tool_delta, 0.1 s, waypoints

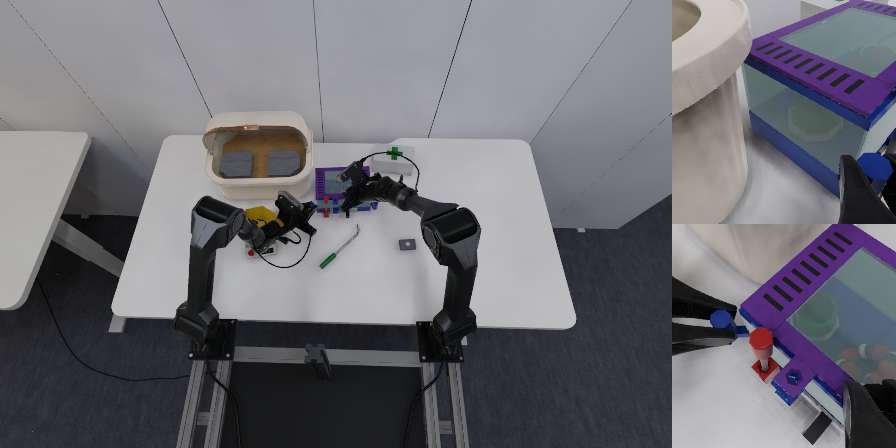R 24 962 603, -46 76 46, 69 -1 72, 14. L -95 1010 578, 64 35 69, 73 0 -68, 16. Camera 1079, -1 89 45, 100 2 0

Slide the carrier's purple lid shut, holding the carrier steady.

R496491498502500499486 L500497500501499500484
